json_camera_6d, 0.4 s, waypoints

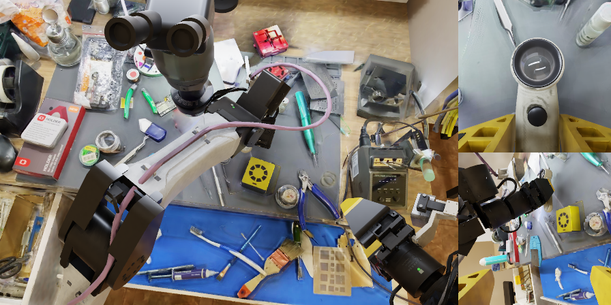R 193 100 565, -50 -53 68, 45 51 73, 72. L 52 -59 800, 15 -9 98, 95 29 -12, 32. Camera 761, 0 -38 -93
{"right": {"position": [0.193, 0.100, 0.565], "rotation": [0.736, -0.676, 0.020, 0.452, 0.513, 0.730], "gripper": 0.072}, "left": {"position": [0.052, -0.059, 0.800], "rotation": [0.271, -0.954, -0.129, 0.951, 0.286, -0.116], "gripper": 0.032}}

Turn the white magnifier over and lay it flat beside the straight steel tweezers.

{"right": {"position": [0.189, 0.101, 0.566], "rotation": [0.727, -0.684, 0.053, 0.431, 0.515, 0.741], "gripper": 0.073}, "left": {"position": [0.051, -0.057, 0.804], "rotation": [0.274, -0.954, -0.124, 0.951, 0.287, -0.112], "gripper": 0.018}}
